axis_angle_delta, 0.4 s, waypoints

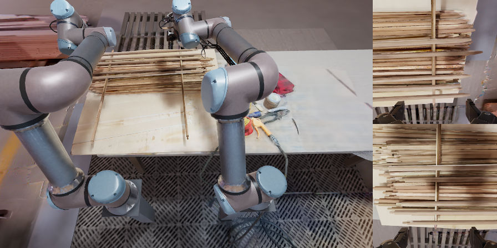R 765 18 260, 46 2 -89, -4 100 0, 87. L 737 479 264, 46 1 -89, -1 100 0, 87. Camera -188 22 944, 52 -2 -85, -3 -100 0

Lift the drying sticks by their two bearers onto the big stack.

right position: -0.1 0.0 0.2; rotation: 0.37 -0.93 0.05 0.3; gripper: 8.7
left position: 0.0 0.0 0.1; rotation: -0.20 -0.94 0.27 0.2; gripper: 8.8
